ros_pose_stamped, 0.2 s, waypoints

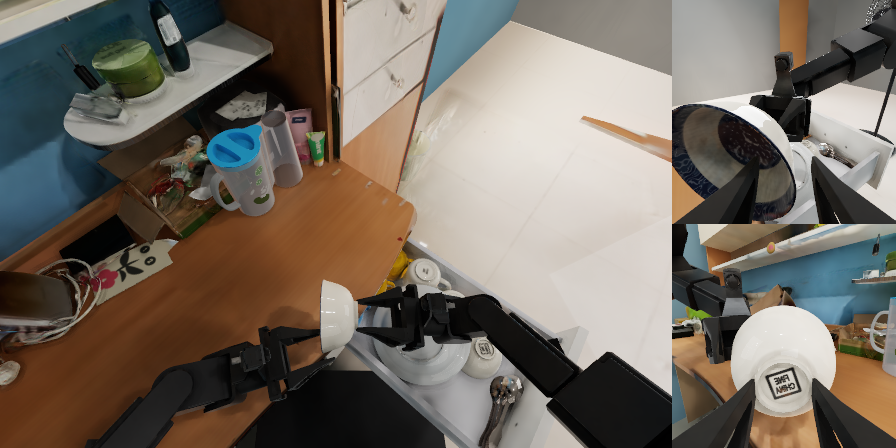R 340 -10 129, 0 98 19, 100 0 -1, 43. L 289 54 141, 30 -95 1, -95 -30 0, 40. Base. Camera 218 26 646, 50 2 -86, 1 -100 -2
right_pose: {position: {x: 0.3398, y: -0.0100, z: 0.1294}, orientation: {x: -0.452, y: -0.448, z: -0.542, w: 0.549}}
right_gripper: {position: 0.0426}
left_pose: {position: {x: 0.2886, y: 0.0539, z: 0.1409}, orientation: {x: 0.566, y: -0.417, z: 0.574, w: 0.421}}
left_gripper: {position: 0.0400}
base: {forward: 0.0000, left: 0.0000, turn_left: 0.000}

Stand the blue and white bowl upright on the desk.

right_gripper: {position: 0.0000}
left_pose: {position: {x: 0.2853, y: 0.0544, z: 0.1351}, orientation: {x: 0.564, y: -0.415, z: 0.574, w: 0.424}}
left_gripper: {position: 0.0397}
base: {forward: -0.0001, left: 0.0000, turn_left: 0.000}
